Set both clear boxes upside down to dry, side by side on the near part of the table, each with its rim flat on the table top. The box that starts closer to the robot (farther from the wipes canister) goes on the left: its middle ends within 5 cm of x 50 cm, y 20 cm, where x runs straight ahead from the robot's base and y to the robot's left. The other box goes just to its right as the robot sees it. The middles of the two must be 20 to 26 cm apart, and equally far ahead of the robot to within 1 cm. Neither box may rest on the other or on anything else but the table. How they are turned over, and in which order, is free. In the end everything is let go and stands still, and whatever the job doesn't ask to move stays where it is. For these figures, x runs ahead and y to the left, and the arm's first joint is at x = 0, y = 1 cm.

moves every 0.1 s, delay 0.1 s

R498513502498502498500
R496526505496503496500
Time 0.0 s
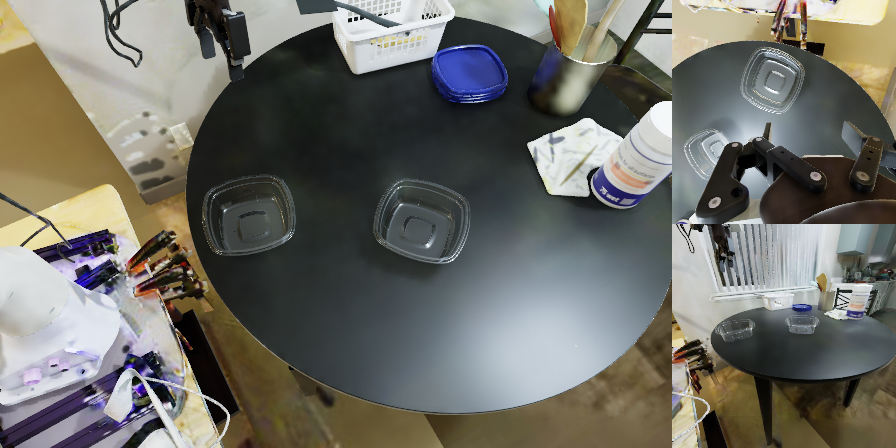C560 R452623392496597476438516576088e382526317

R494539507493505494500
R493548508491506492500
R494546508491506492500
R495546507491507491500
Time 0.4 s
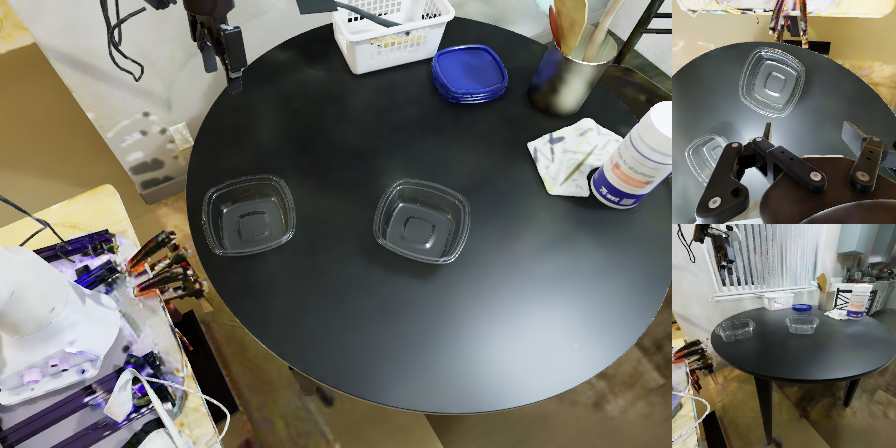C560 R450632394499596470441524578088e386527321

R496546506490507490500
R496548506490508489500
R497539506492506491500
R497540505491507491488
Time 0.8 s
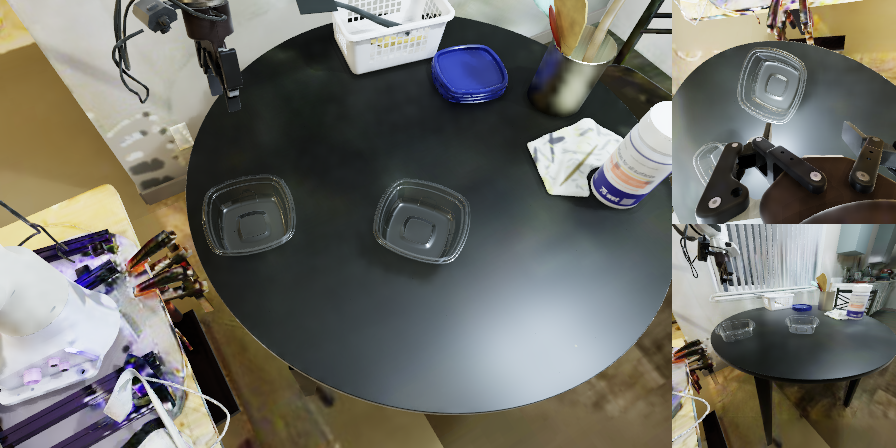C560 R448646395505592461449536578088e392529328

R498541503490509489488
R499540504489509489491
R500539503488509488481
R500534502488509489481
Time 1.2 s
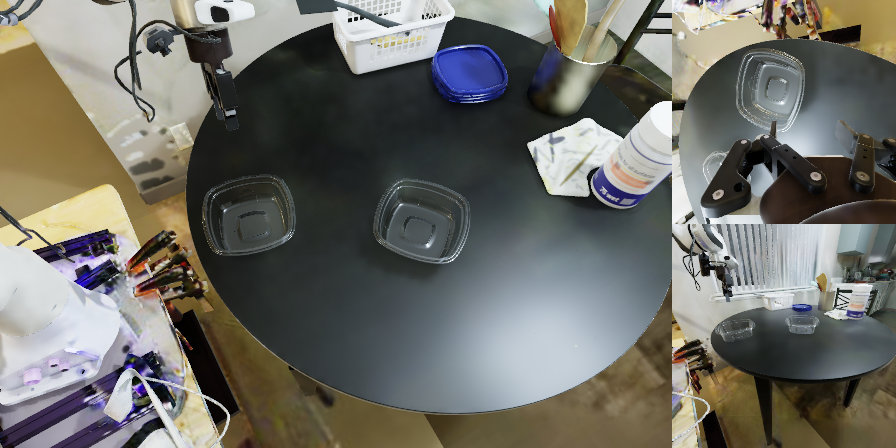C560 R447658395511587452458548577075e399532336

R502527500488509490483
R503520500490508491493
R504514498490507492500
R505510497491507492500
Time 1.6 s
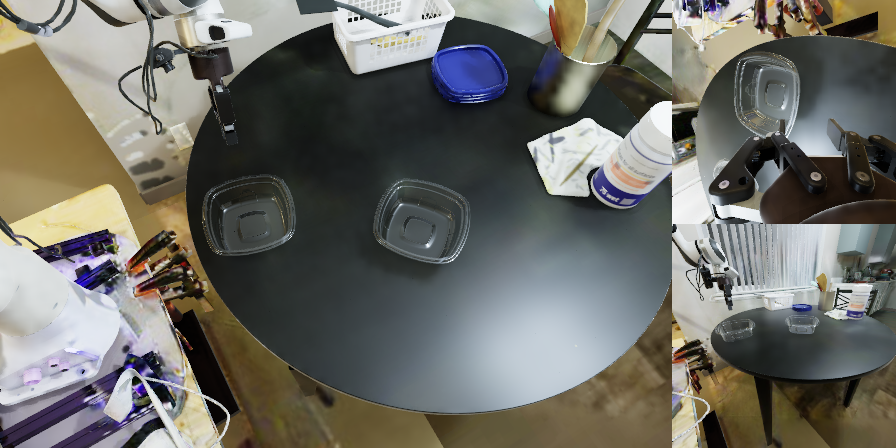C560 R446667395514581443468559575057e406538344

R506507496491506493500
R506506496492505493500
R506505495492505493500
R505505495493505493500
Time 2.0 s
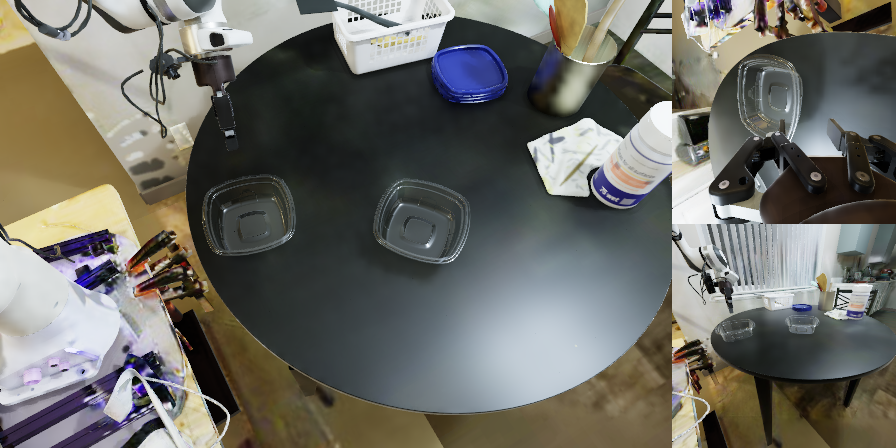C560 R446670393516576437475565572057e409541349

R505504496493504494500
R504502497495503495500
R504500499496502497500
R504497499497502497500
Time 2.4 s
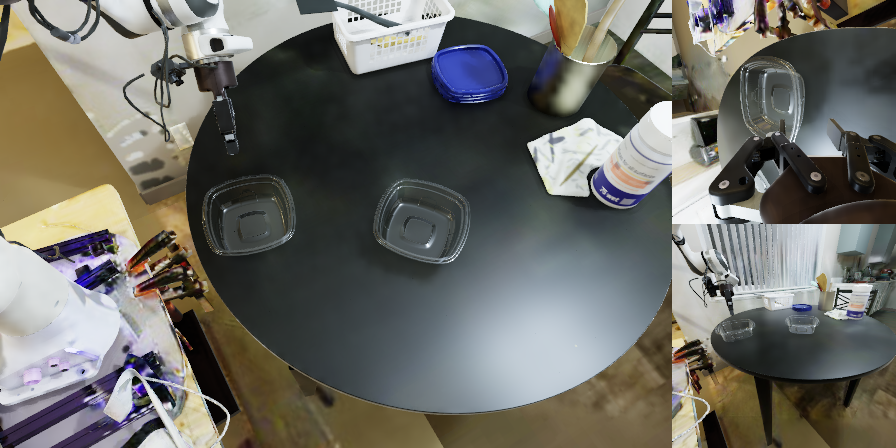C560 R446672392516573433480569570057e410544352

R505496499497501498500
R504496499498501498500
R504496499498501498500
R503497499
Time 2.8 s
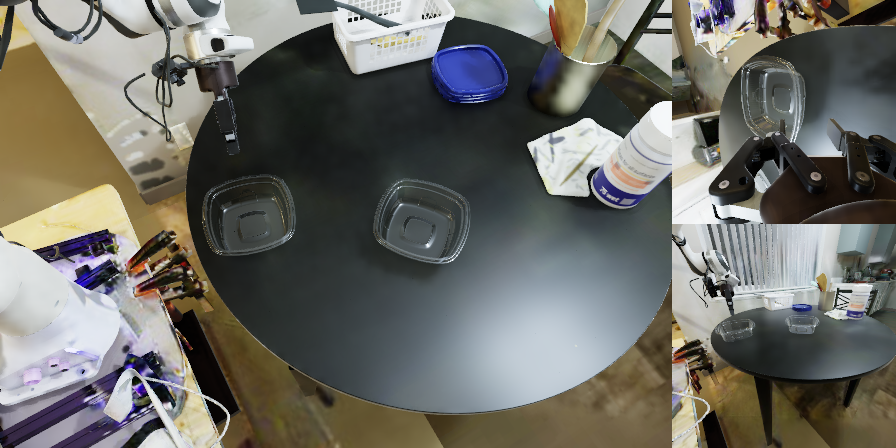C560 R447672392516572432481570569057e411544352

R502498499
hold
hold
hold
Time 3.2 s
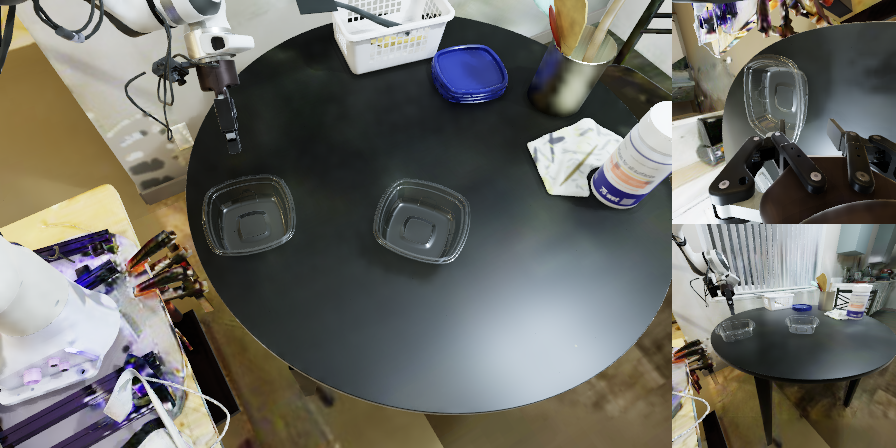C560 R447672392517571431483571568057e411545353

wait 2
R502509491
R504517483
R504518482
R503522480
R502522482
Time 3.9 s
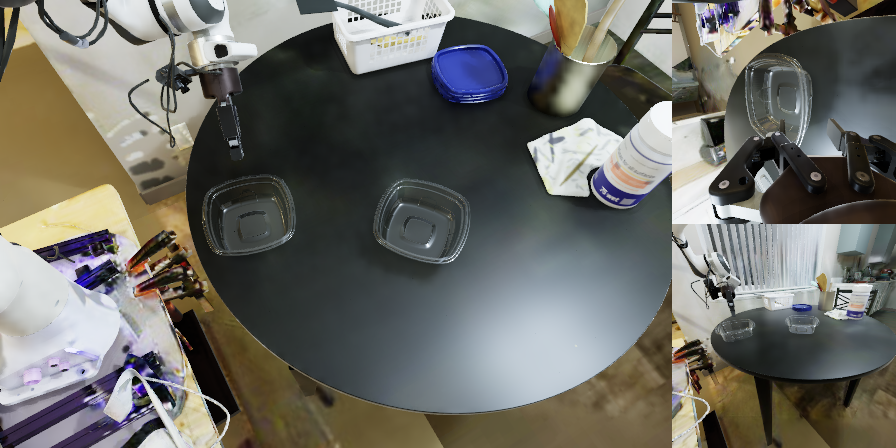C560 R448674389517569430483572567057e411545353

R502521483
R502517486503500500500
R501515488503500501500
R501513490503500501500
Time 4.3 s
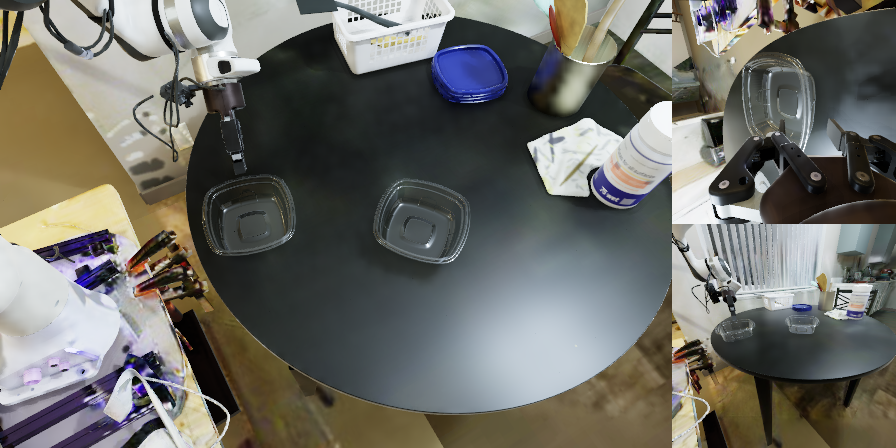C560 R450679384517568429483573566057e413546353

R501512491503500501500
R501512491503500501500
R500512491504500501500
R500511492504499500490
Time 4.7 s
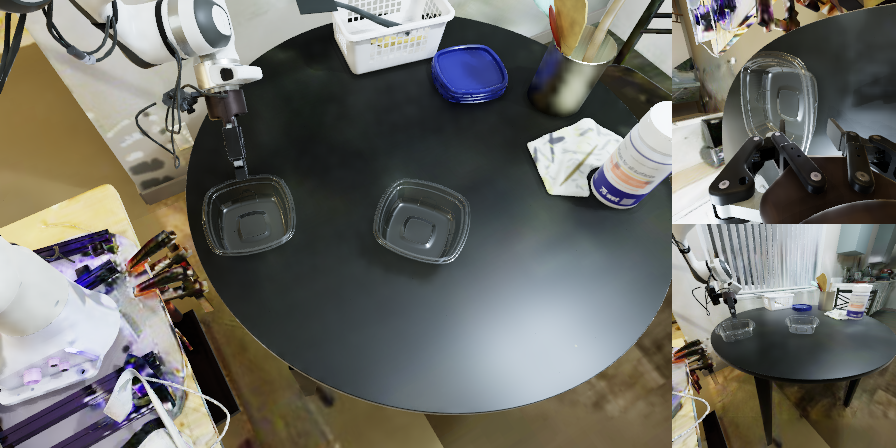C560 R450681382517568429483573566057e413546354

R500511492504499500490
R499508494503500501481
R498506496503500501490
R499505497503500501491
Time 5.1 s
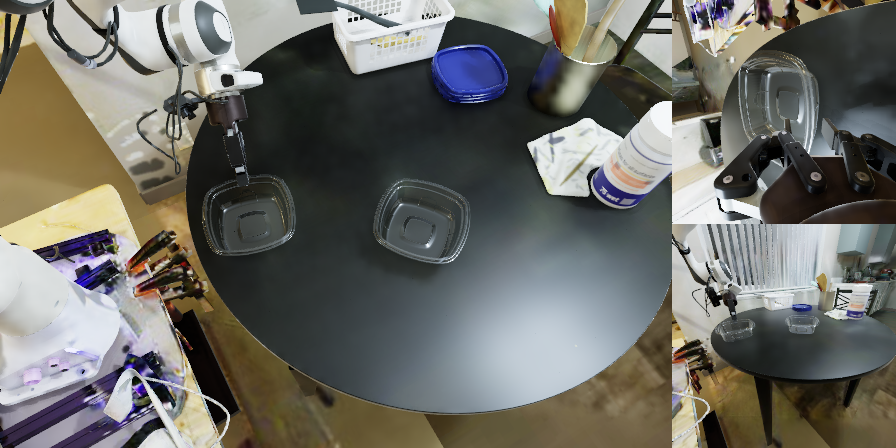C560 R451683380517568429483573566040e414547353

R499505498503500501500
R498505498503500501500
R498505498503500501500
R498504498
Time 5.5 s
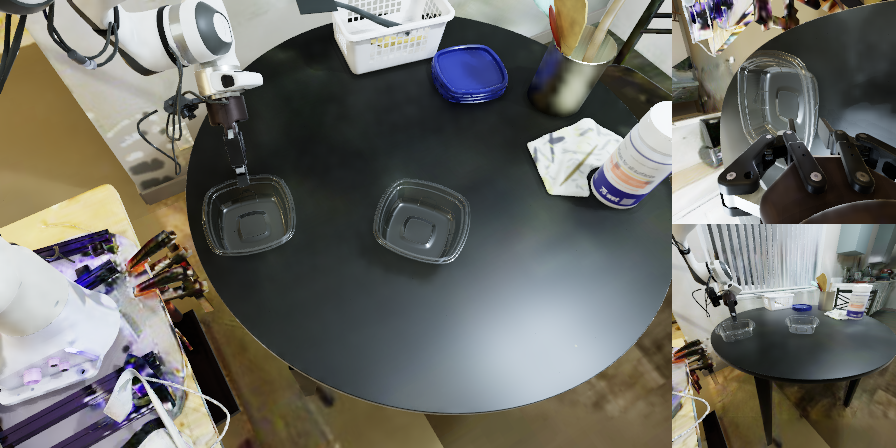C560 R451683380517569429483573567035e414547353

R499502498
hold
R499498500
R499497501501499500487
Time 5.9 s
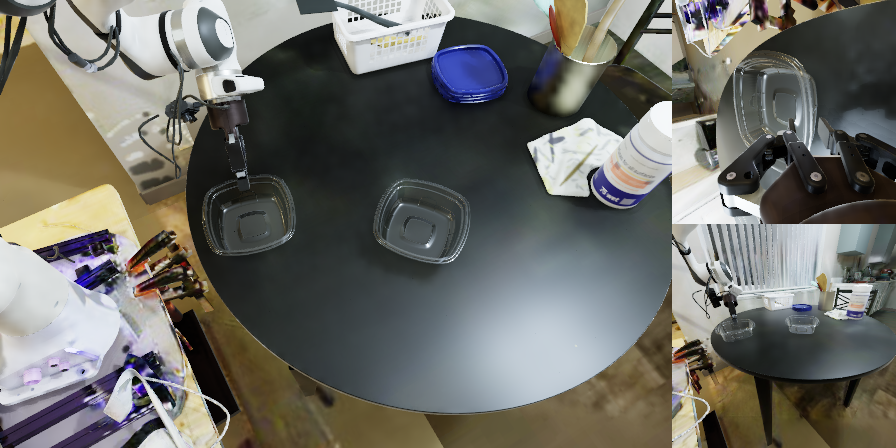C560 R451685380516570431483571568035e414546353

R499496501501499500487
R499496500500500500490
R500497500
hold
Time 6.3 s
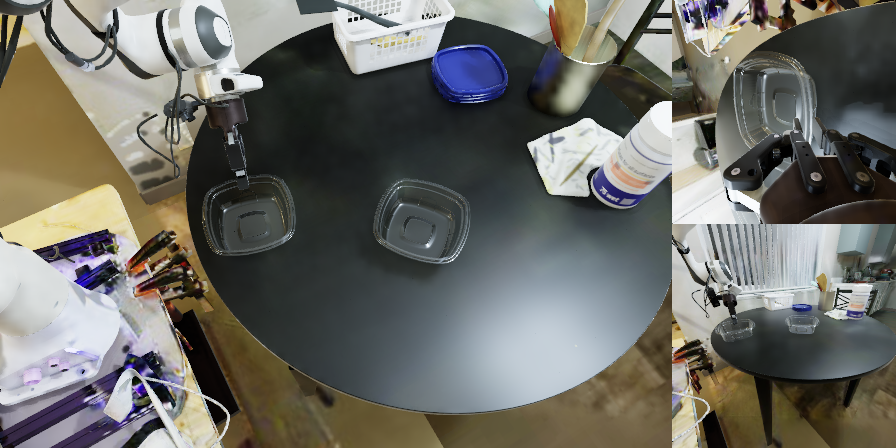C560 R450684380517571431482571568022e414546352

hold
hold
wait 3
R499500499500500500478
R499500499500500500478
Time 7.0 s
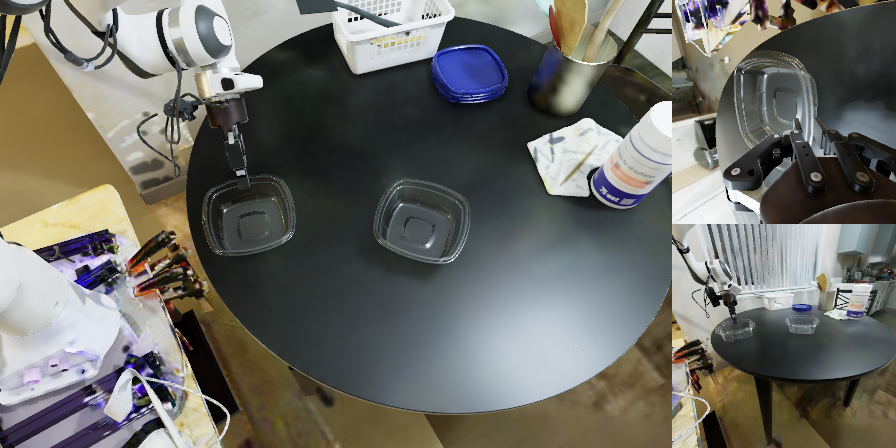C560 R450684380517571431483571569022e414546352

R499500499500500500481
R499500500500500500490
R499500500500500500490
R499500500500500500490
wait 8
R501488501504500502490
R501476503507500503490
R503462506515499506490
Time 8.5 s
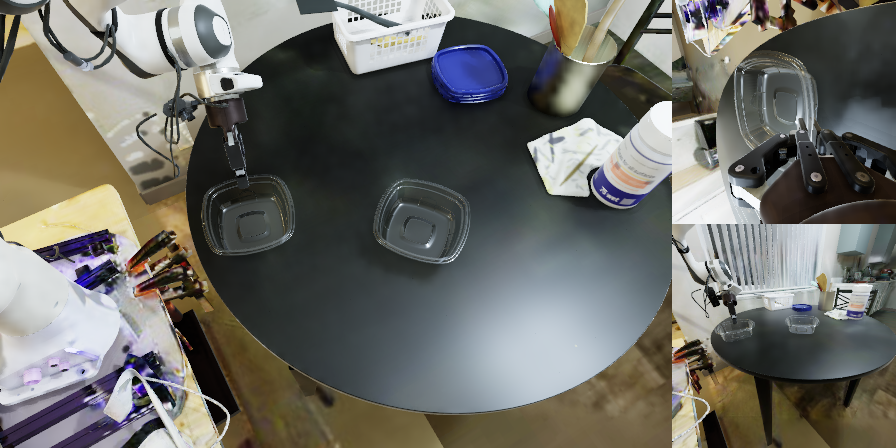C560 R450684380517571431483571569011e414545352

R505453508521498509490
R506450508526497510490
R507451507527496510490
R506457507527496510490
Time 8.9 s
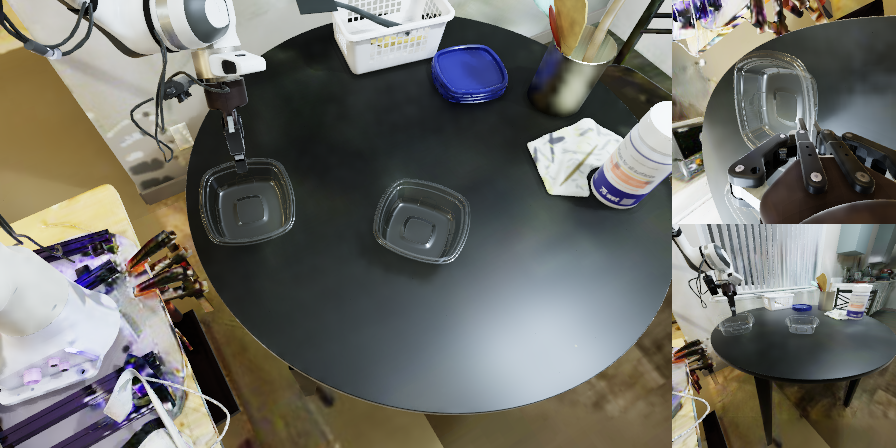C560 R451673384510583446478555581011e407536340

R506463508527495510490
R506469511527495510490
R508472512528495509490
R510474514528496509490
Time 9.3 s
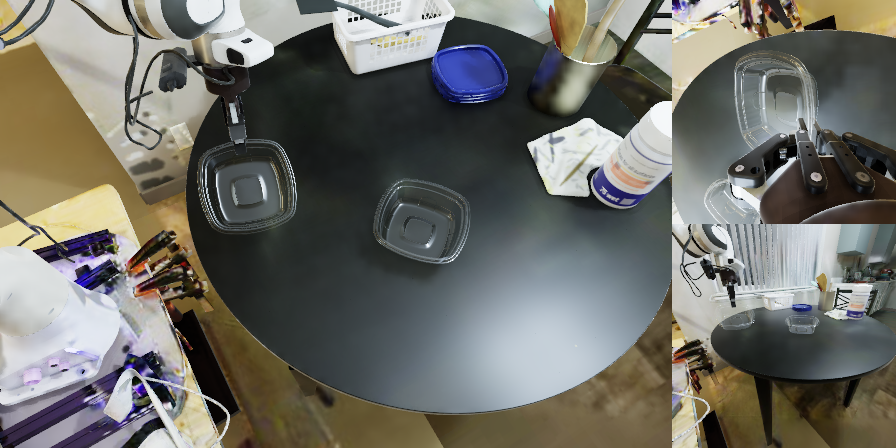C560 R452663386502594466472533590011e397530329

R512475514528496509490
R513477515527496509490
R514478516527496508490
R515480517527496508490
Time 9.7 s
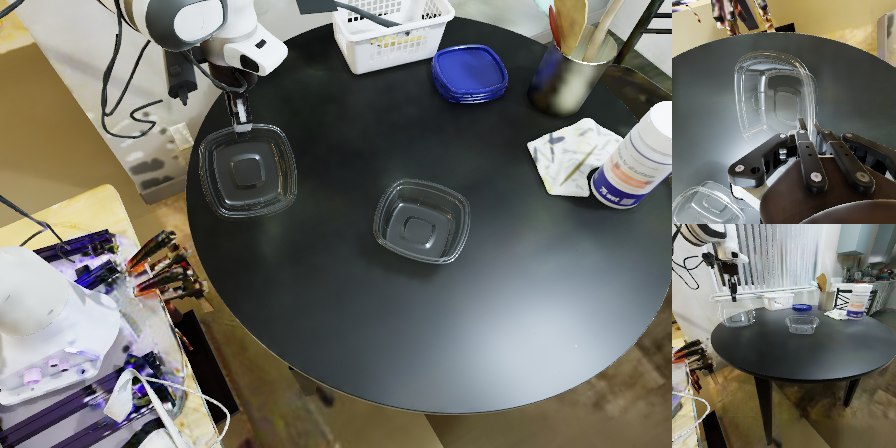C560 R453656391490599495469501595011e390527322

R516482518527496507490
R516483518527497507490
R517485518527497507490
R517486518527497507490
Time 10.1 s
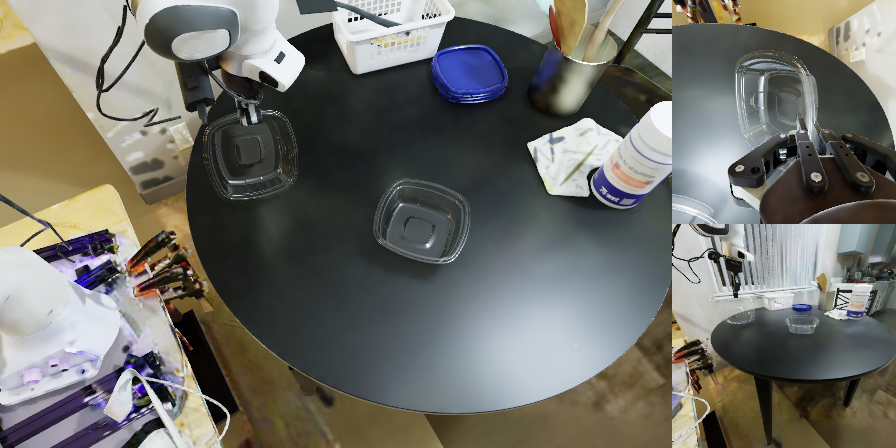C560 R455651396479596521468473591011e390527319

R517488518527497508490
R516491518527497509490
R516493518527496509490
R518495519527496509490
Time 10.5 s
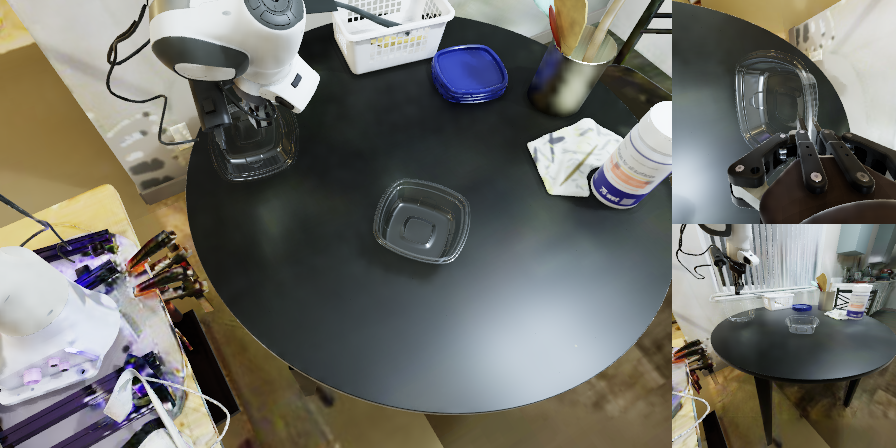C560 R457648401471585545471448580011e392527319

R520496520527496509490
R522499520527497509490
R523502520527497509490
R523507518527497509490
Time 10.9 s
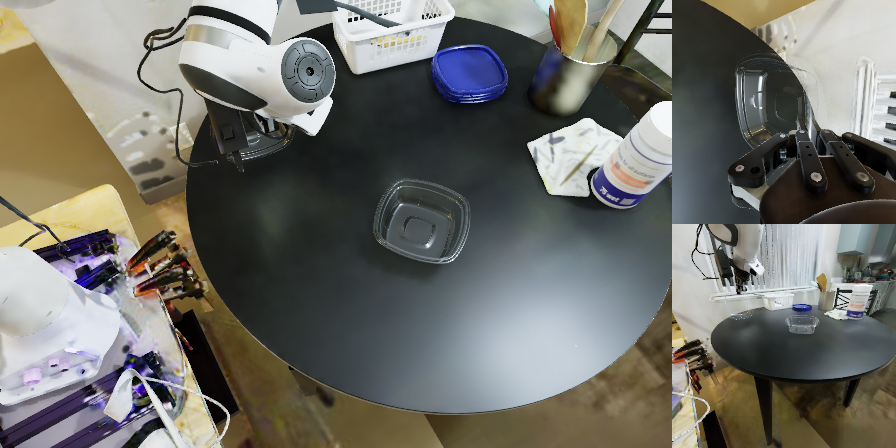C560 R458647405462567564476426563011e400529321

R523510517527497509490
R523516515527498509490
R523520514527498509490
R522525512525498508490
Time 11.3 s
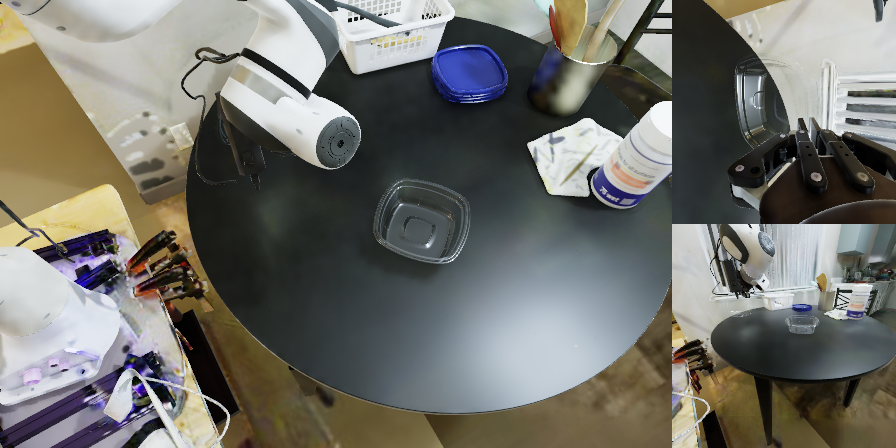C560 R460649409454544577484410541011e413534325

R521527510522498507490
R520527508519499506490
R518521507514499504490
R516517506511500502490
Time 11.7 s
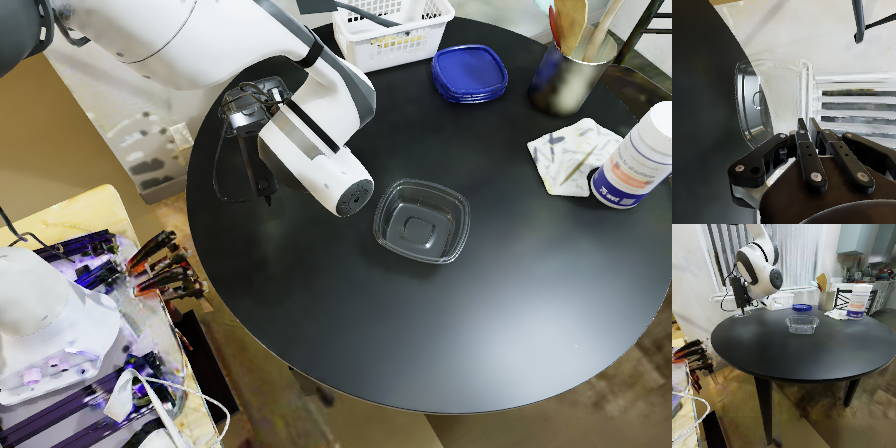C560 R462655411450523583492403522011e428543329

R514513505509500501490
R513511505509500501490
R512511504508500501490
R512513503508500501490
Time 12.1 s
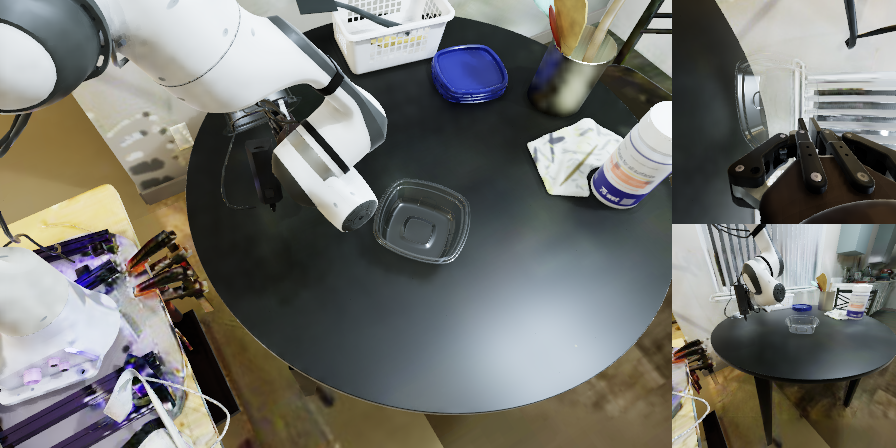C560 R463659412449515585495401515011e435548331

R512514502507500501490
R511512502506500501490
R511509502505500500490
R511507502504500499490
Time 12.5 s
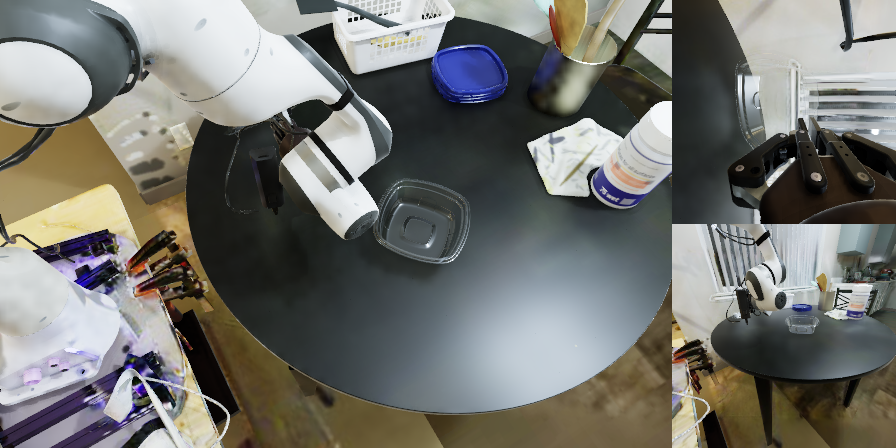C560 R463661412448511585496401511011e438552331

R511505501503501499490
R510504501
R509503500
R508503500
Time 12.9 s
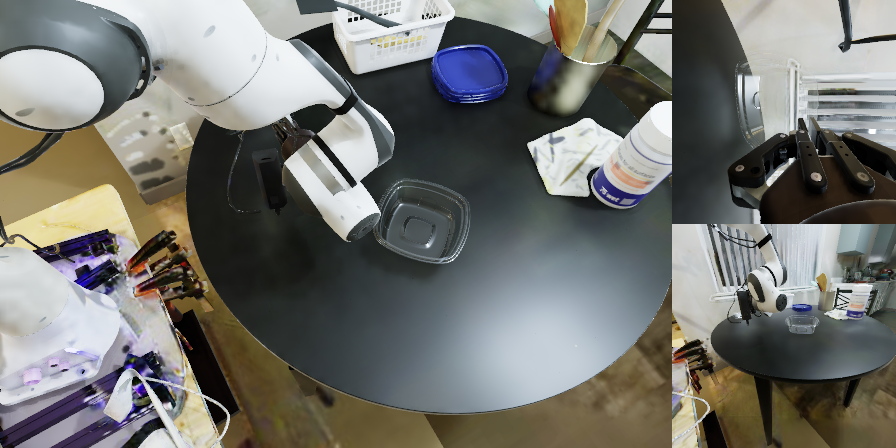C560 R464662413448509585497400509011e440553332

R505503500
R503502500
hold
hold
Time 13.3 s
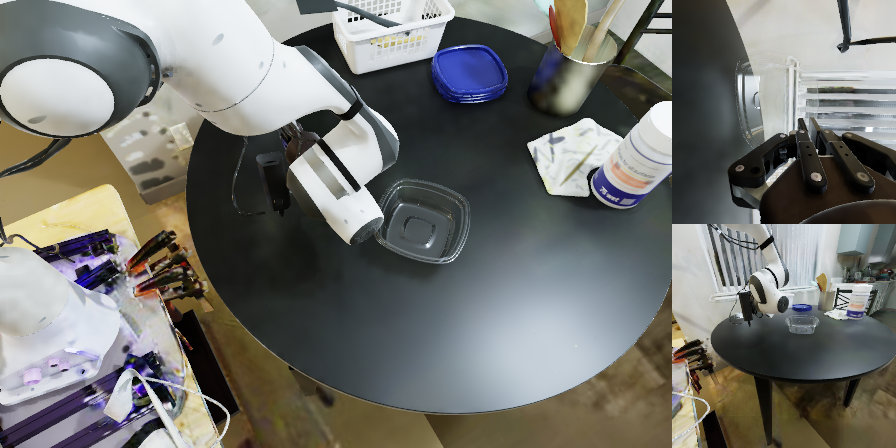C560 R466662413449508586496400507011e441555331

hold
hold
R501500497499500499514
R503500494498500499507
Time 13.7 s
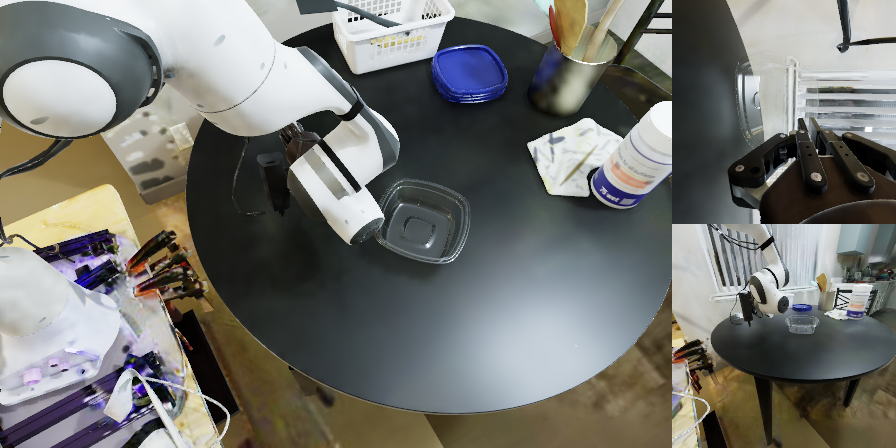C560 R466662413449508586496400507011e441555331

R505503490496500498524
R507506486494500497515
R507512484490499494531
R506517483486499492521
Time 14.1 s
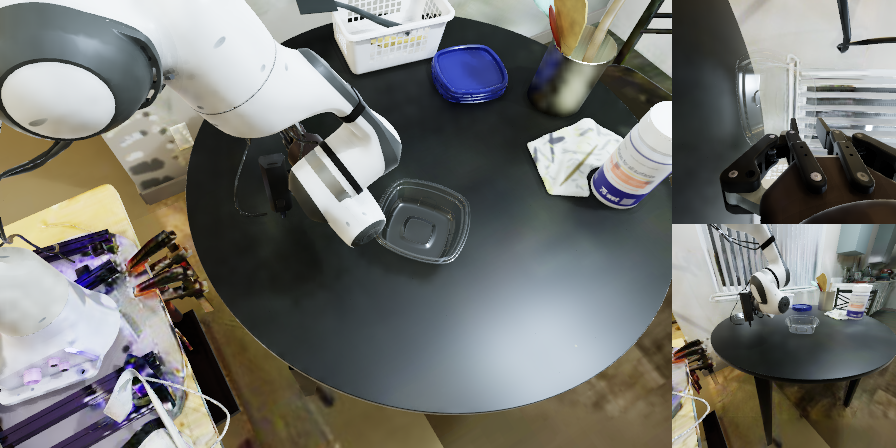C560 R467663412450509586495400508034e441555331

R503522486483498491530
R500524489481498490521
R496527493480498490531
R493529496478499490525
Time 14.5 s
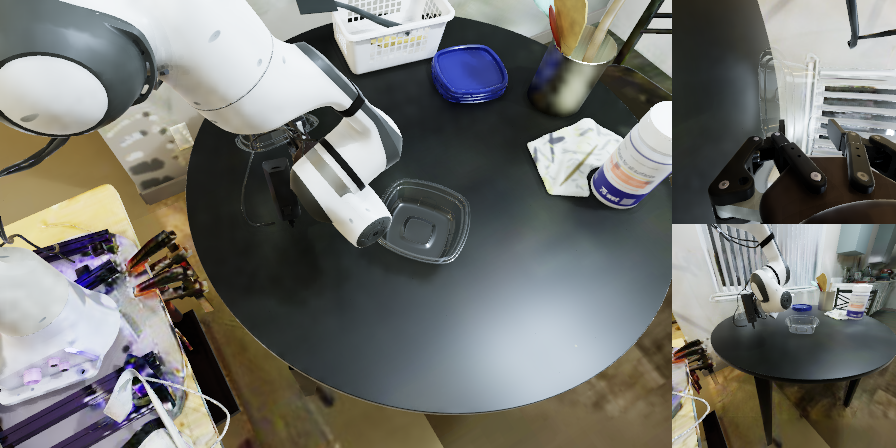C560 R470670409451522584487403518062e440554332

R492529495479499491522
R493529493480499491513
R495524490483499493500
R496521489485500494500
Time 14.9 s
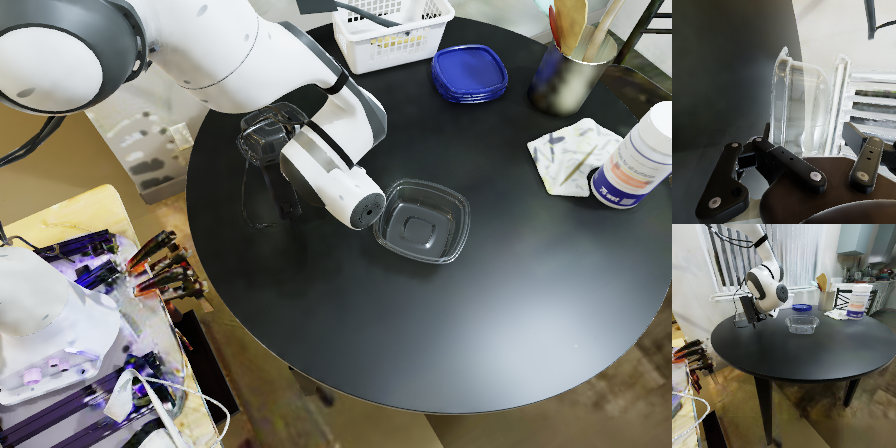C560 R469679410453539579478408533088e437553335

R500512484489500496500
R502506480491500498500
R506501474493500499500
R509500470494500499500
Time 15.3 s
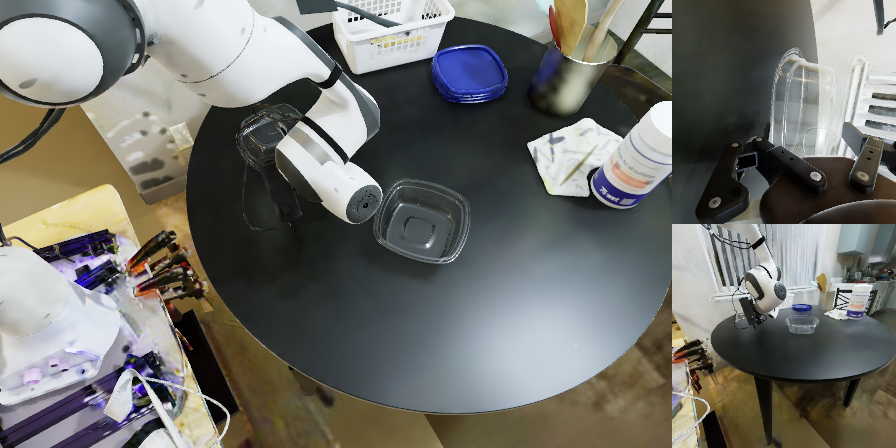C560 R470683409455546576474411539088e437553337

R510498470495500500500
R509496473496500500500
R507495476497500501500
R505494481497499501500
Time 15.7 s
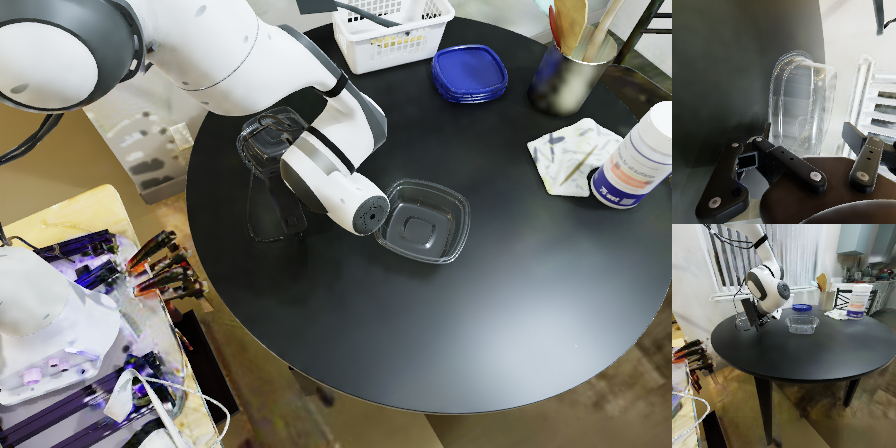C560 R473685402456549576474413541088e437553335

R504493484497499501500
R503493485497499501500
R503492486
R503492485
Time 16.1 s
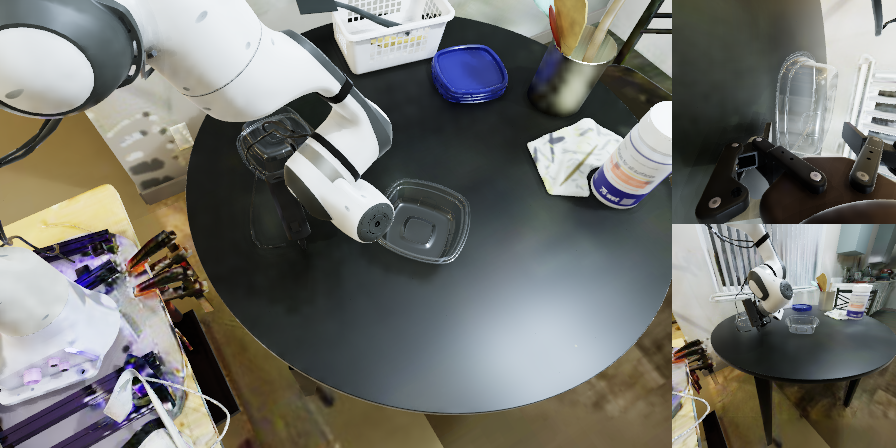C560 R475685399456549576474413542088e438553334

R503491485
R502492487
R501492490
R499493492
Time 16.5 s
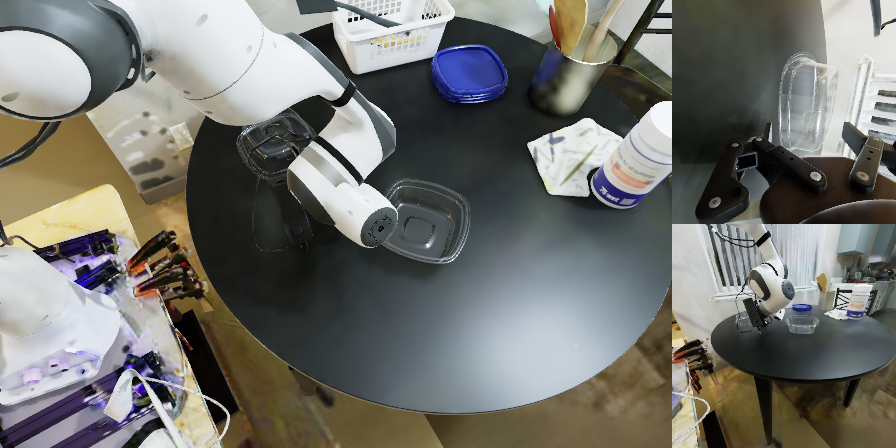C560 R476684397456549576474413542088e438553333

R499493493
R498493493
R498493493
R499493494
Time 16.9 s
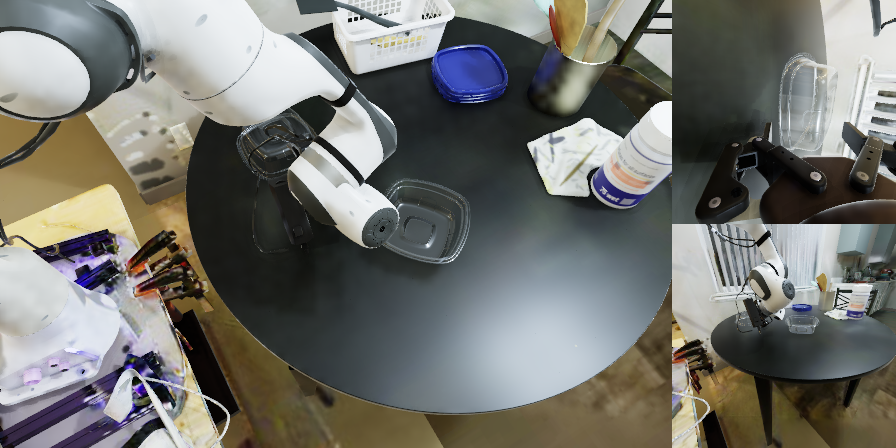C560 R476684397456549575474413542088e438553333

R499495496
R498497498
R497500499
R496502500
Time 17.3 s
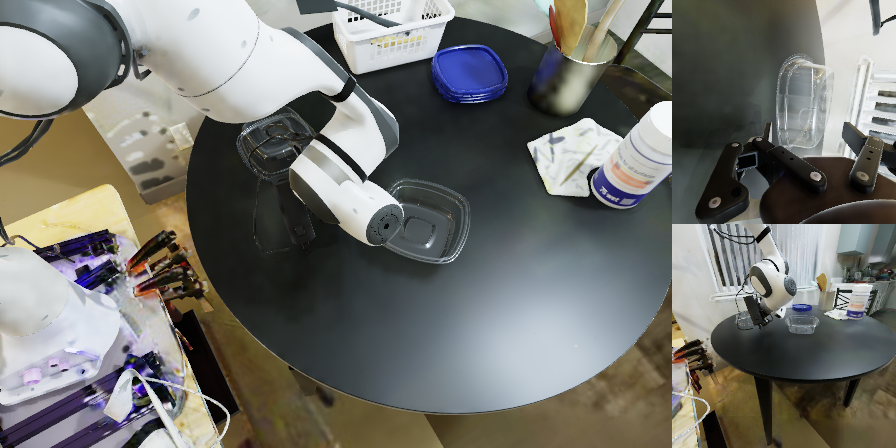C560 R477682395455550574475413543088e437551332

R496502500
R498502500
hold
hold
